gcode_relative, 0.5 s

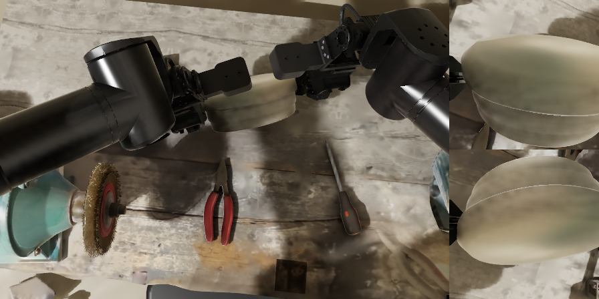R 584 -135 108, 4 30 -95, 97 21 11, 0. L 532 65 103, 16 -22 -96, -96 -25 -10, 0. Camera 232 20 883, 29 -1 -96, -2 -100 0

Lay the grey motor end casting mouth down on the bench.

T1 G91 G1 X-0.2 Y0.4 Z0.1 A0.0 B-0.1 C0.2 S0.0
T2 G91 G1 X0.6 Y0.3 Z0.4 A-0.2 B0.4 C0.4 S0.0
